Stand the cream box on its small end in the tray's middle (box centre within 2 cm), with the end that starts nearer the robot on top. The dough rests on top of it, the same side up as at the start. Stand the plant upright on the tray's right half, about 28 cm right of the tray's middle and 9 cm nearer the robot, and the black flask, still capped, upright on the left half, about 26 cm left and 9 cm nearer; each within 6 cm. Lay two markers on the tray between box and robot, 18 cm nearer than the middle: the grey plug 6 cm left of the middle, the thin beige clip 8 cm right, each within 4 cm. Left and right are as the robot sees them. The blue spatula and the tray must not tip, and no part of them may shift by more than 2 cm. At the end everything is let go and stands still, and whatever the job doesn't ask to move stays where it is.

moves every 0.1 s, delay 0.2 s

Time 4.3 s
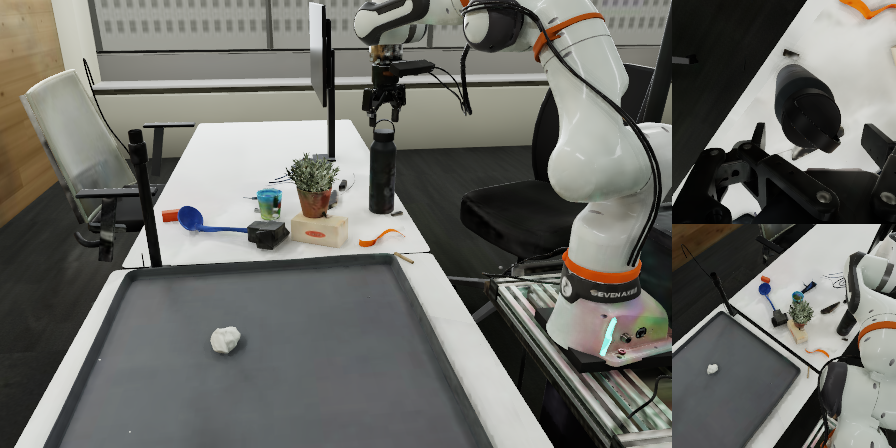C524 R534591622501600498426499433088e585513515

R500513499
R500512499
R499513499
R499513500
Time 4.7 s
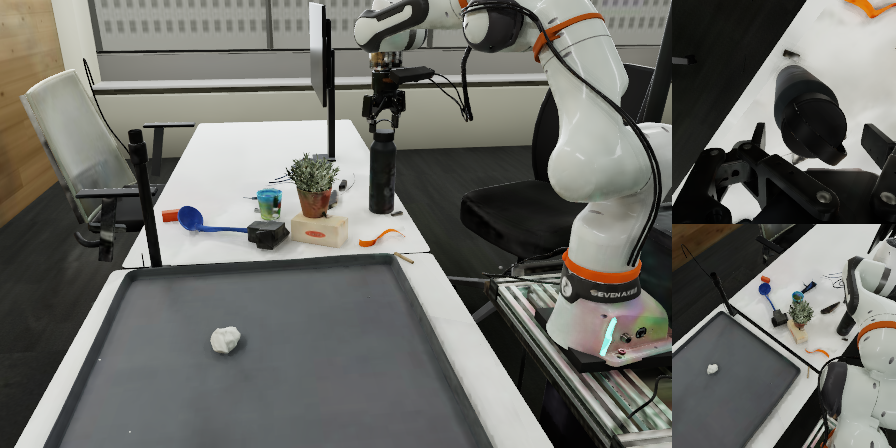C524 R534594621501600498426499433088e585513515

R500510500
R500507500
R500505500
R500503500
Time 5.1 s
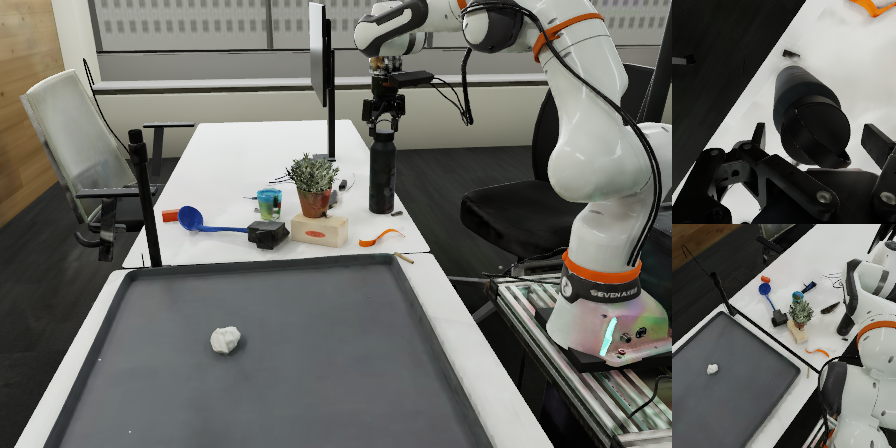C524 R534596621501600497426499433088e585513515

R500503500
R500502499
R501501498
R501498497
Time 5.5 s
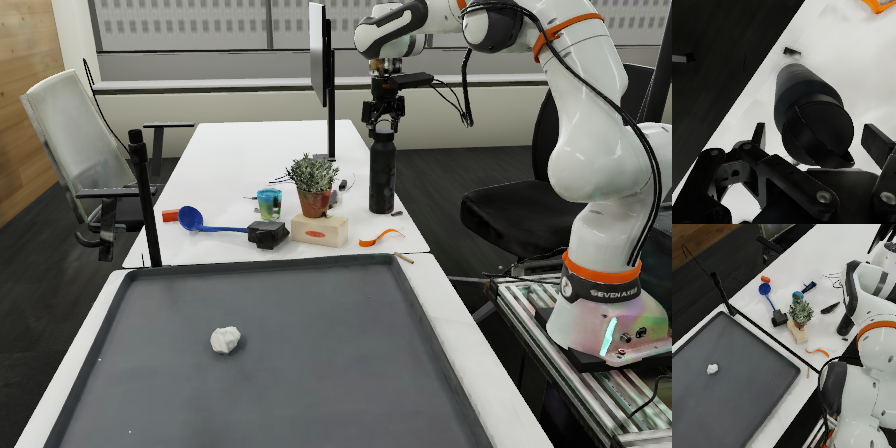C524 R534598622500600499426499433088e585513515

R502496497
R502496498
R502497499
R502499499
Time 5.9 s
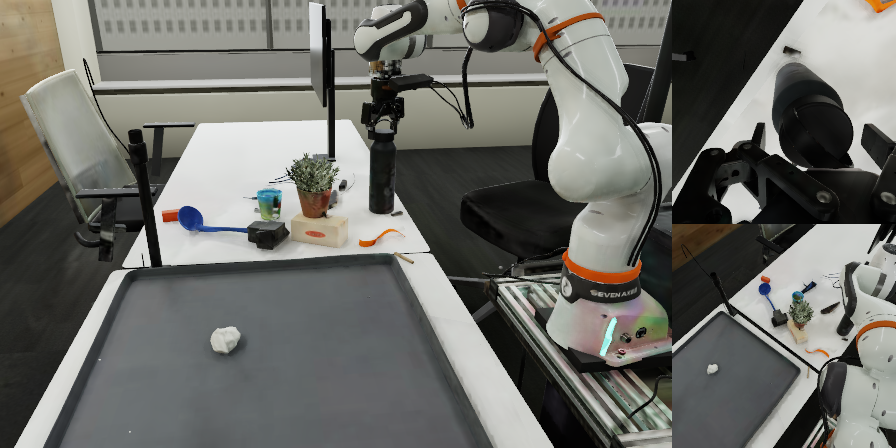C524 R534598622500600499426500433088e585513515

hold
hold
hold
hold
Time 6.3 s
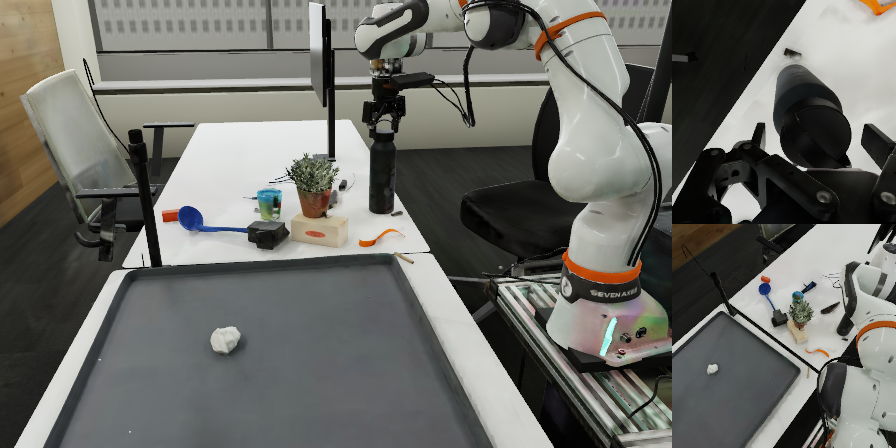C524 R534597621501600499426500433088e585512514

hold
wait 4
R499500501500501501460
R499500501500501501460
R499500501500500501460
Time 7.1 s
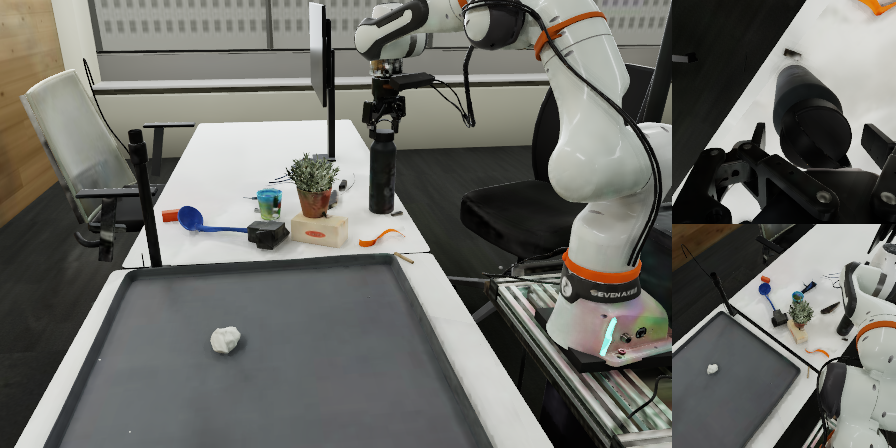C524 R534597621501600500426500433087e585512514

R499500501500500501460
R500500500500500501460
R500501500500500500460
R500501500500500500460
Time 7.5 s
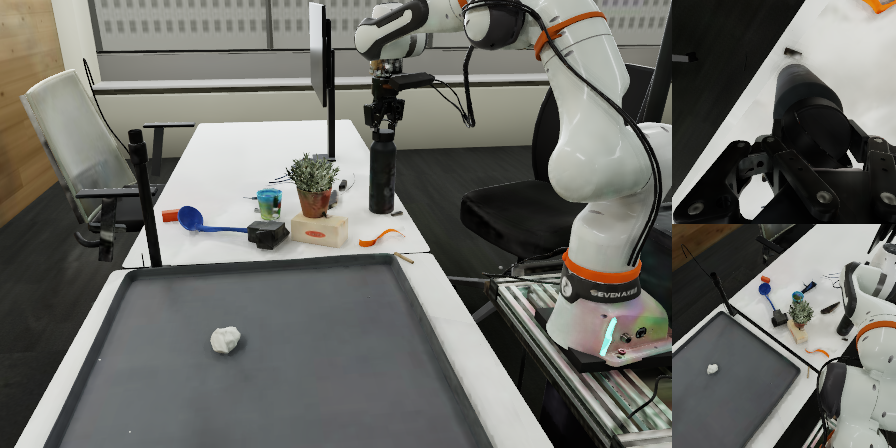C524 R534597621501600500425500433061e585512514

R500501500500500500460
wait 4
R500489500
R500478500
R499469495
R498461490
R498460478
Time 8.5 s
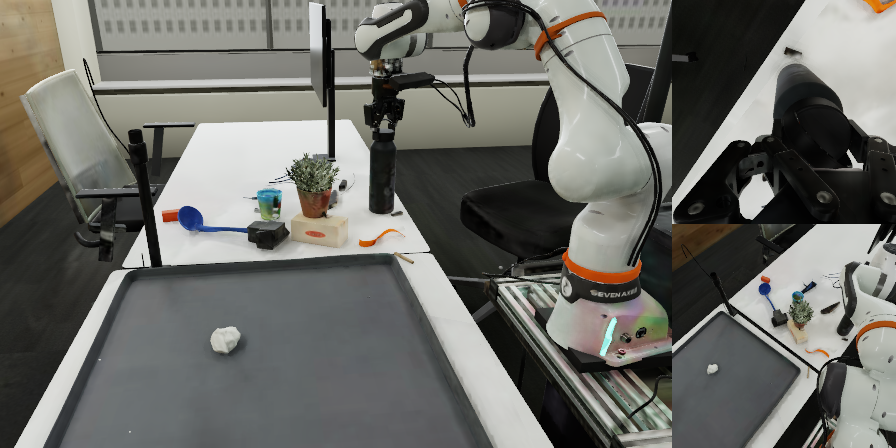C524 R534597621500600500425500433061e585511514

R497463468
R496469456
R497474447
R498477445
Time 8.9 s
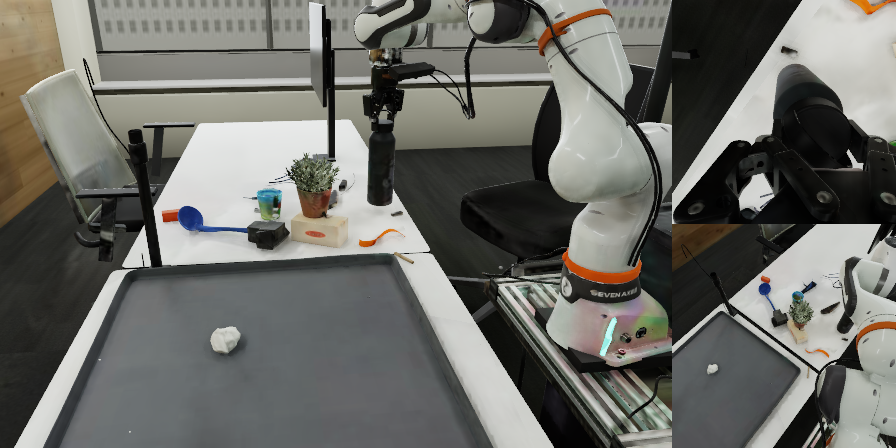C524 R533589619500600501426501433061e586508510

R498477444
R498477444
R498477445
R498477444
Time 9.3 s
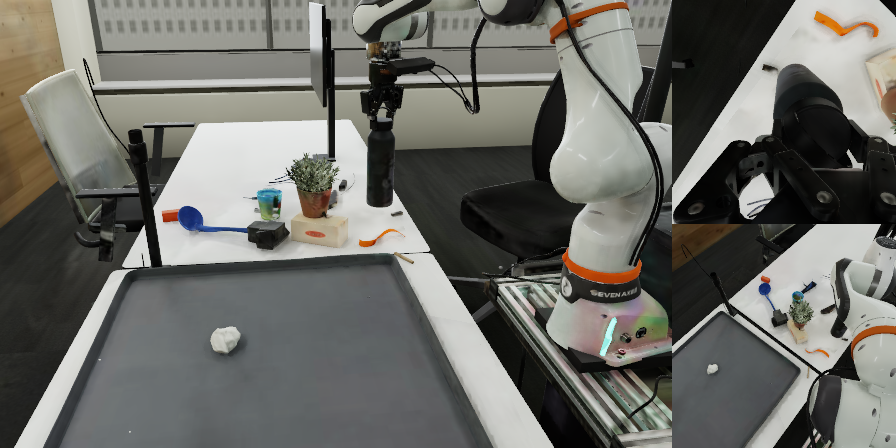C524 R531585604501600499425500433061e588499500

R498477444
R498477446
R497478447
R498479452
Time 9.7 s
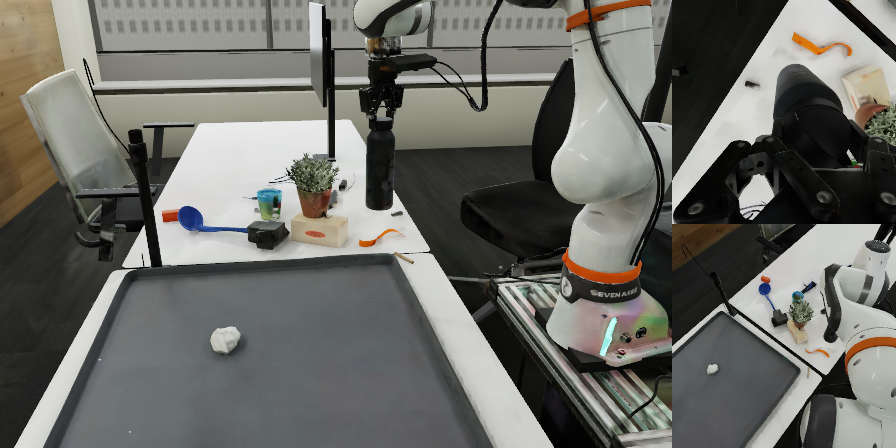C524 R529581589501600498425500433061e591492490

R498480457
R498482464
R499484473
R499485478
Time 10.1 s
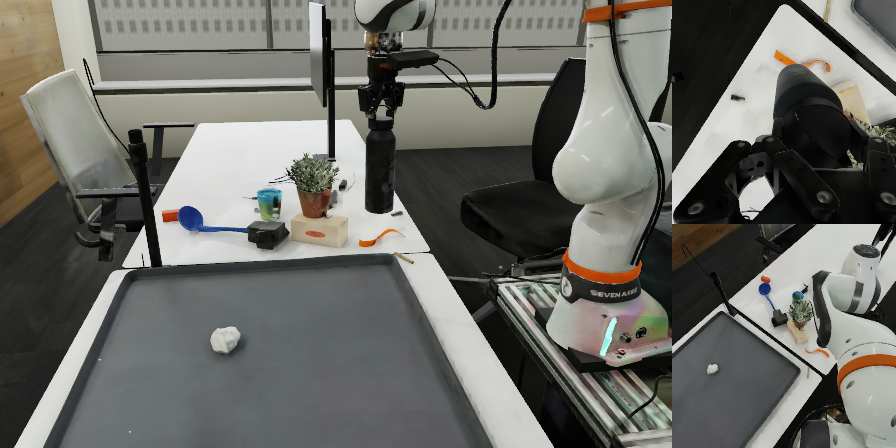C524 R528578577501600498425500433061e595487482

R498486482
R497486485
R496486486
R496486487
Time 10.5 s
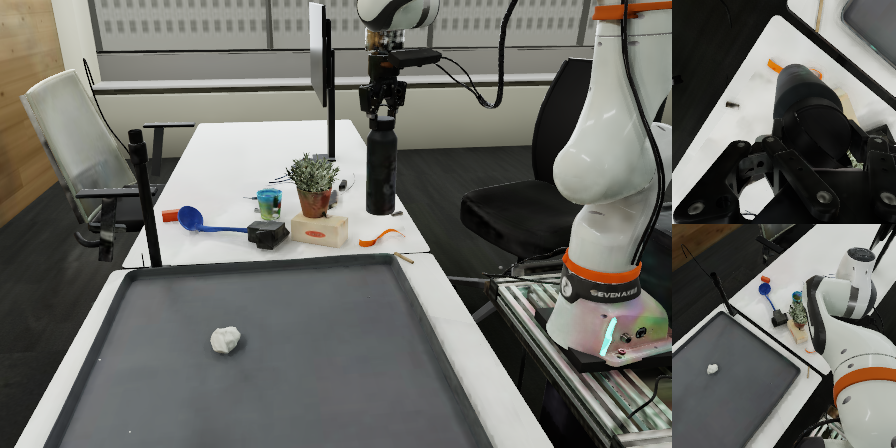C524 R529577572501600499425500433061e597486478

R496486487
R496486487
R496486489
R496487492
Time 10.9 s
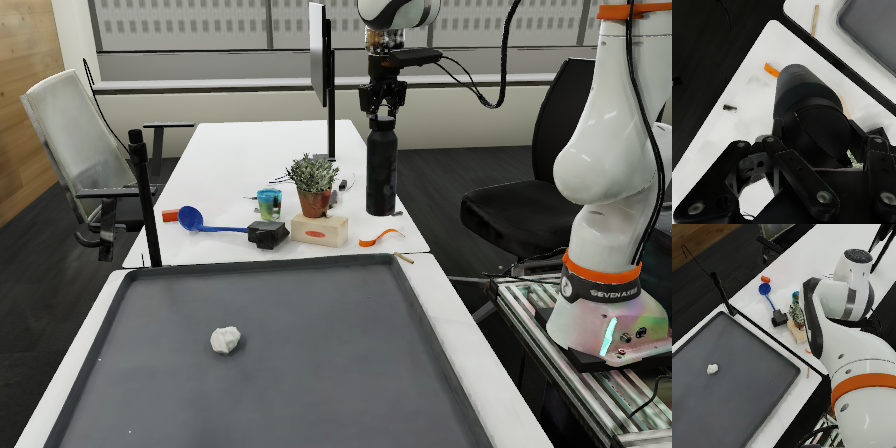C524 R528576569501600499425500433061e598485475

R496488494
R496488496
R496488497
R496489497
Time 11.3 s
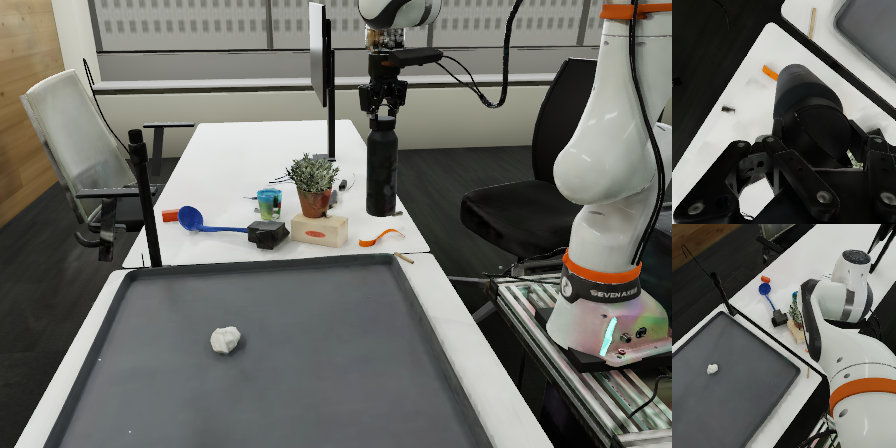C524 R528576567501600499425500433061e599484474

R498492498
R500496499
hold
R502502501
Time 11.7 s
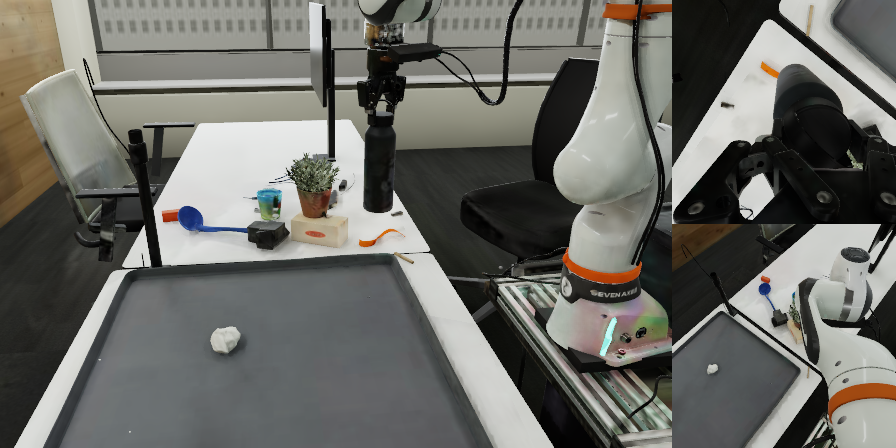C524 R527573567500600501426500433061e599484473

R502502501
R502502501
hold
hold
